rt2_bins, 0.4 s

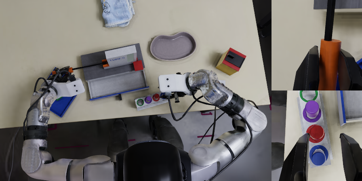R 224 -67 122, -4 65 -75, 100 4 -2, 28. L 331 260 75, 69 -29 -66, -71 -10 -70, 18. Camera 114 31 921, 15 -1 -99, -7 -100 0

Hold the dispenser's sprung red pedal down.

0 151 144 126 144 153 85 165 128 128 128 128 128 128 255
